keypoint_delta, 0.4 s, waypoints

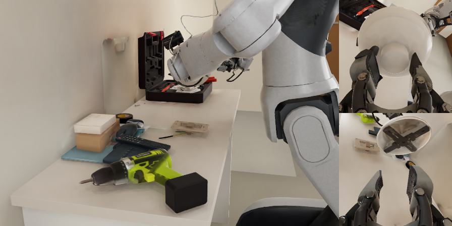R 178 204 1385, -57 -1 -82, -71 -50 50, 39. L 78 182 1245, 11 16 98, 89 -46 -2, 46. Camera 388, 0 28 96, 100 1 0

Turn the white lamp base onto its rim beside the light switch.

R440460557558593512540577466 L514480516452620466531573457
